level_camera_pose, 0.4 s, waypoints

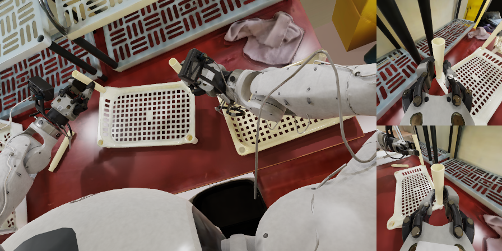R -237 725 309, -90 19 39, 40 2 91, 18. L -518 726 310, 55 20 81, 83 -1 -56, 19. Camera 862, -29 93 22, 96 29 0
R441681327410519539540502591018 L370681328555520581583499444019

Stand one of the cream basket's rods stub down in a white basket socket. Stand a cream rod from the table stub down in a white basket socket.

R441683327410519539540502591000 L370683327555520581583499444000
